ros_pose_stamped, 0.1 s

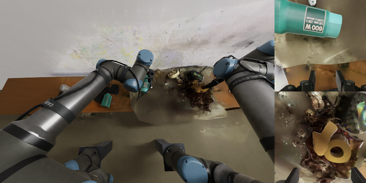R 469 -550 198, 0 2 -100, 49 -87 -1, 87. L 521 -32 130, 4 14 -99, -99 12 -2, 39. Camera 226 -33 757, 34 -2 -94, -3 -100 1
right_pose: {position: {x: 0.4685, y: -0.5501, z: 0.1980}, orientation: {x: -0.967, y: -0.255, z: -0.003, w: 0.008}}
right_gripper: {position: 0.0869}
left_pose: {position: {x: 0.5213, y: -0.0324, z: 0.1300}, orientation: {x: -0.664, y: 0.744, z: 0.042, w: 0.062}}
left_gripper: {position: 0.0387}

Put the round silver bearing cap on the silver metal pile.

right_pose: {position: {x: 0.4684, y: -0.5500, z: 0.1981}, orientation: {x: -0.967, y: -0.255, z: -0.003, w: 0.008}}
right_gripper: {position: 0.0876}
left_pose: {position: {x: 0.5251, y: -0.1030, z: 0.1288}, orientation: {x: -0.618, y: 0.783, z: 0.043, w: 0.064}}
left_gripper: {position: 0.0383}
